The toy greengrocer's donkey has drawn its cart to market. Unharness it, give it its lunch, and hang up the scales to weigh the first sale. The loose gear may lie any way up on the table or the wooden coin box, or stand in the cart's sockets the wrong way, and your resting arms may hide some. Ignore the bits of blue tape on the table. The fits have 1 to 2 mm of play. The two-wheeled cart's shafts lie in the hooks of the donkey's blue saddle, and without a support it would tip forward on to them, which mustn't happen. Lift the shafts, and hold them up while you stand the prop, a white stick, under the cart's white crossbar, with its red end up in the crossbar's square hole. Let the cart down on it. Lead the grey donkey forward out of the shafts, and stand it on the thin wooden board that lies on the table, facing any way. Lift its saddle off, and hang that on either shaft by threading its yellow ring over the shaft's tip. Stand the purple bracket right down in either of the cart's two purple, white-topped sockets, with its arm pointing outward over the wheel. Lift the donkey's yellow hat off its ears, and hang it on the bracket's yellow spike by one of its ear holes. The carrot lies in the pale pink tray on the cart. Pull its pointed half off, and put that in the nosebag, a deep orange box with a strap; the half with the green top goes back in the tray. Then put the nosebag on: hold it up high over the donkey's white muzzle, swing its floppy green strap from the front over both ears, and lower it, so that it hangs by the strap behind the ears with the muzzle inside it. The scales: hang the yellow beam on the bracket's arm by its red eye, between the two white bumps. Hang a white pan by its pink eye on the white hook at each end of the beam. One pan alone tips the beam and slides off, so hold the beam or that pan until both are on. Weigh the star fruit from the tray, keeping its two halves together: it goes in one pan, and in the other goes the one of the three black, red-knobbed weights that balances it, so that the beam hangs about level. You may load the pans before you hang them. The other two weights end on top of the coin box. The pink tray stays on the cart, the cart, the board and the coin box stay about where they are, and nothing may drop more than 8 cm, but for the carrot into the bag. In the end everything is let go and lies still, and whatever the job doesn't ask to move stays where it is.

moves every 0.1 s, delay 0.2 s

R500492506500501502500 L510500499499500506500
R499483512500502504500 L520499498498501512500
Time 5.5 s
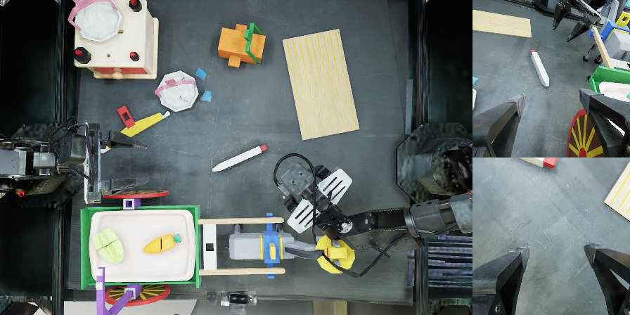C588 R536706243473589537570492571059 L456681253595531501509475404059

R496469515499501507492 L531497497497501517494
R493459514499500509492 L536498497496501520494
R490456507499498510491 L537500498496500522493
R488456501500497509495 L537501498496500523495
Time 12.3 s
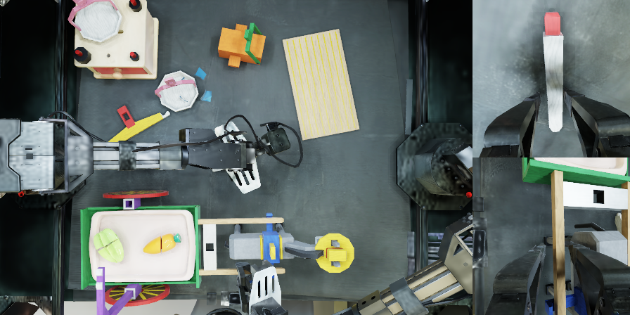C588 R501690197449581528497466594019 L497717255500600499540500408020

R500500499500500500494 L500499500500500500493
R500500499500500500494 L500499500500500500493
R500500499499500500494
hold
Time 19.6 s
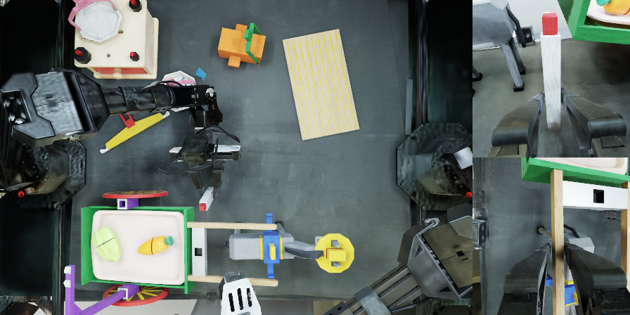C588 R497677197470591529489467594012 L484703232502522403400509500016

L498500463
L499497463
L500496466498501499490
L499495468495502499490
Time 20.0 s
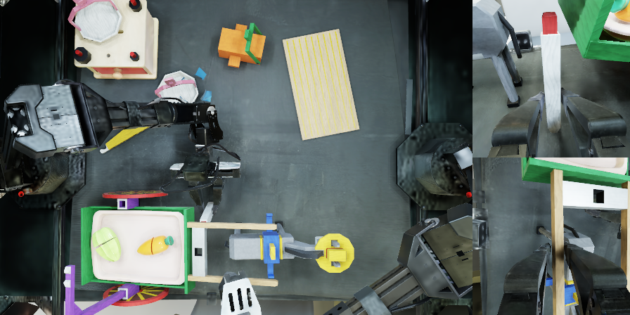C588 R497677197470591529489467594012 L484705221502521402400507500016

L500494473490501499490
L500497477486500500490
L499498482486500500490
L498498485486501500490
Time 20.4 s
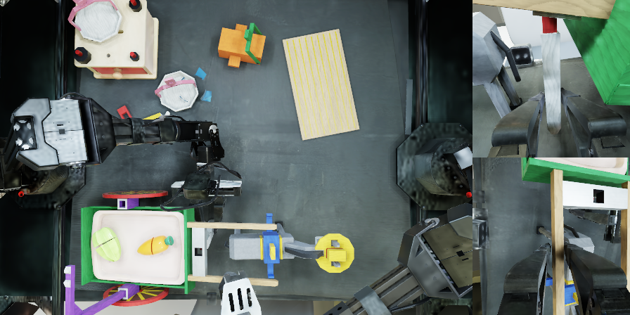C588 R497677197470591529489467594012 L484703212501512401400509500016

L499498490491501500490
L500498494496501500490
L502498496
L502498497
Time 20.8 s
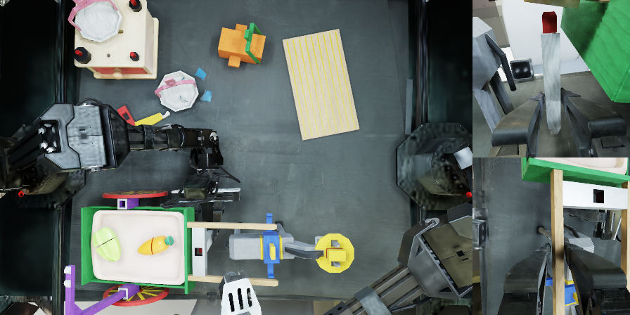C588 R497677197471591529489467594012 L483703209501500400400508499016

L501498497
L501498497
L501499498
L500499498
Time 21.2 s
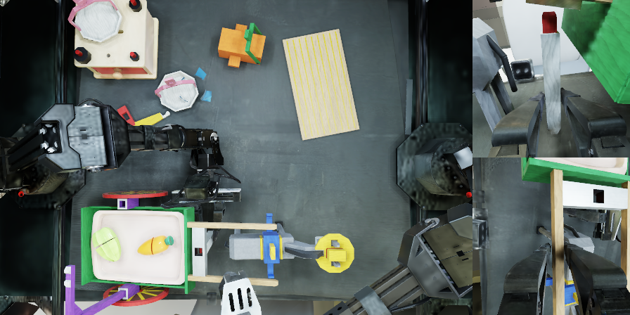C588 R497677197471591529489467594012 L484703208501500400400508499016

hold
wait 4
L499499500497500500490
L499499500495501500490
L499499501495501500490
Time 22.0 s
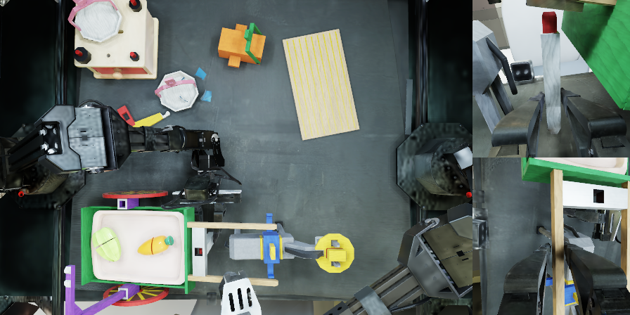C588 R497677197471591529489467594012 L484702208500499400400509500016

L499498501495500500490
L499496501
L499495501
L499494501
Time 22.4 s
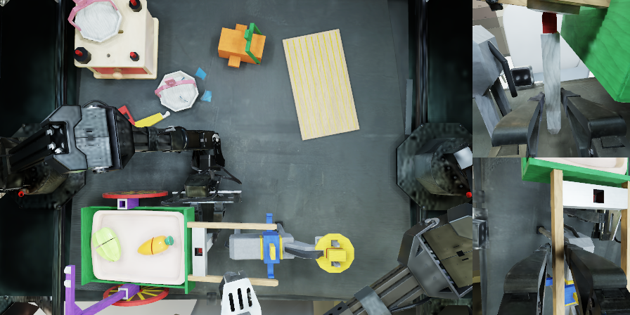C588 R497677197471591529489467594012 L483701208499493400400508500016

L498493501
L498493501
L499494501
L499494502
L499494502
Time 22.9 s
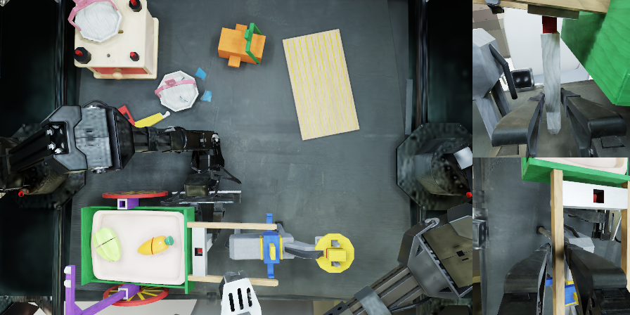C588 R497677197471591529489467594012 L483701208500493400400508500016

L499496502
hold
hold
hold
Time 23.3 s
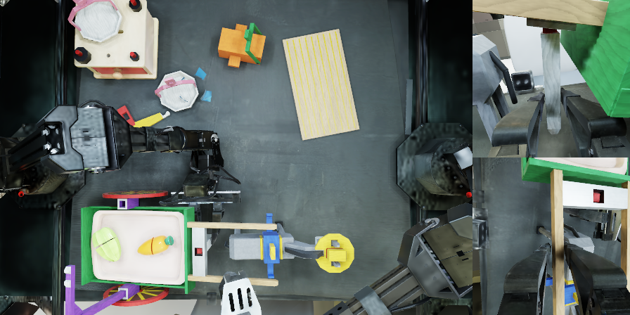C588 R497677197471591529489467594012 L483699208500492400400508500016

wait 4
R500502499500500501490 L501501500
R500502500 L502502500
R502504500499500503490 L502503500
R503506500499499504490 L504505500
R504508499499500505490 L504506500
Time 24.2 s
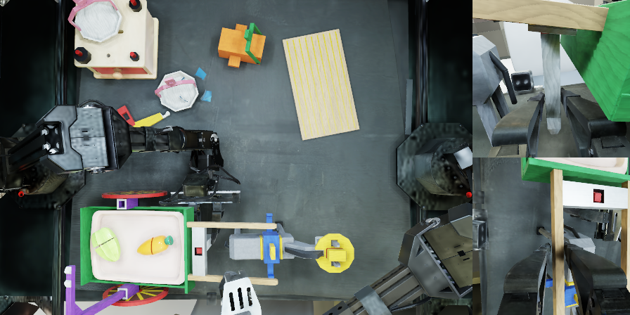C588 R497678198469591529490467594012 L483699208500492400400508500016

R504509498500500506490 L505508499
R505511498500500506490 L505508499500500501490
R504512499500500506490 L504508498
R504510499500500505490 L504507499499500501490
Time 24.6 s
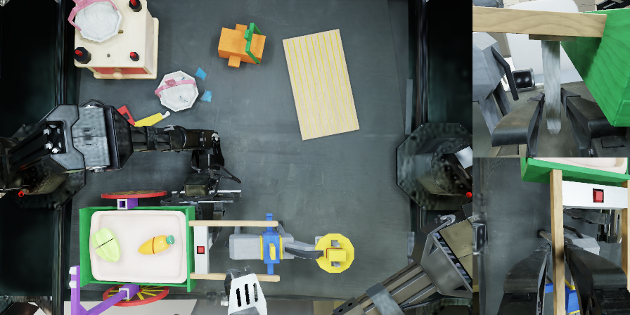C588 R498680198464589528492467594013 L484701208500493400400508500016

R504510498500500504490 L503506498
R503508498 L503505498
R503507498 L503503498
R502505499 L502502498
